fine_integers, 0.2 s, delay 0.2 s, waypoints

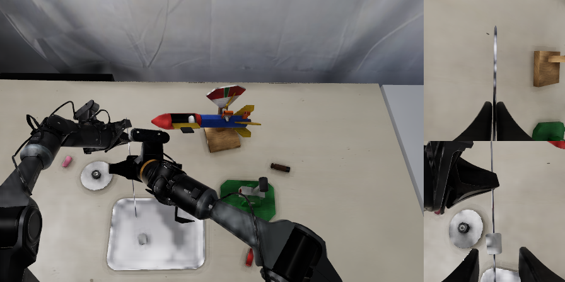R 334 137 195, 52 39 -76, 17 -92 -36, 32. L 435 190 139, 37 -54 -76, 15 -77 62, 2. Camera -4 -3 926, 48 -5 -88, -2 -100 4
33410,13672,19519,-26203,-766,-7960,3223,43549,19033,13862,24457,3525,4013,153

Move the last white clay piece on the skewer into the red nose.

32488,14715,17343,-26273,-939,-7877,3318,43626,19090,13840,24500,3476,4048,0
